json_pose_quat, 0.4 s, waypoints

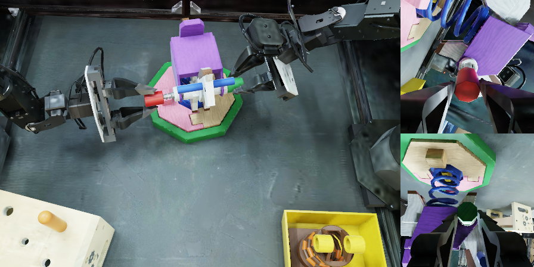R 123 -103 139, -11 73 -67, -97 -23 -9, 26. L 82 59 135, 23 -97 -1, 49 11 86, 28. Camera -261 -11 699, 44 -4 -90, 1 -100 5
{"right": {"position": [0.123, -0.103, 0.139], "rotation": [0.282, -0.729, 0.552, 0.289], "gripper": 0.026}, "left": {"position": [0.082, 0.059, 0.135], "rotation": [0.697, 0.659, 0.262, -0.105], "gripper": 0.028}}

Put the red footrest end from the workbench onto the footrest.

{"right": {"gripper": 0.000}, "left": {"position": [0.089, 0.056, 0.123], "rotation": [0.686, 0.668, 0.272, -0.096], "gripper": 0.000}}
